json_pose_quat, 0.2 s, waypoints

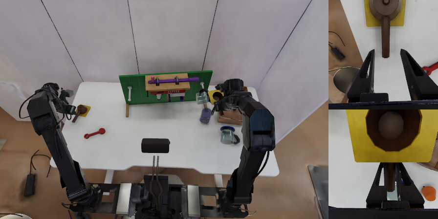R 414 -303 177, 48 10 -87, 23 -97 2, 16. L 417 508 81, 25 -5 -97, -21 -98 0, 41. Camera -170 -31 992, 57 2 -82, 3 -100 0
{"right": {"position": [0.414, -0.303, 0.177], "rotation": [0.020, -0.961, -0.115, -0.251], "gripper": 0.016}, "left": {"position": [0.417, 0.508, 0.081], "rotation": [0.013, 0.986, -0.105, 0.128], "gripper": 0.041}}

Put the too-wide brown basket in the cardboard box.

{"right": {"position": [0.456, -0.356, 0.145], "rotation": [0.010, -0.974, -0.041, -0.224], "gripper": 0.000}, "left": {"gripper": 0.042}}
